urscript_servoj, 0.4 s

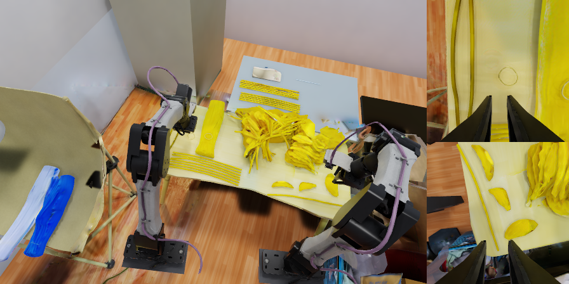R joints -33 98 83 -79 -14 -102, 266 -357 168, 8 23 -97, 93 -37 -2, 24. L joints -4 123 95 -47 0 3, 469 197 73, 26 -2 -97, -12 -99 -1, 16. Camera -84 42 919, 51 3 -86, 10 -100 2
servoj([-0.5792, 1.7080, 1.4524, -1.3820, -0.2390, -1.7775]) # right
rq_move(188) # right
servoj([-0.0669, 2.1469, 1.6537, -0.8192, 0.0008, 0.0508]) # left
rq_move(210) # left

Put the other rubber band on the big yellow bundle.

rq_move(185) # right
servoj([-0.0666, 2.1928, 1.6526, -0.8026, 0.0140, 0.0694]) # left
rq_move(208) # left
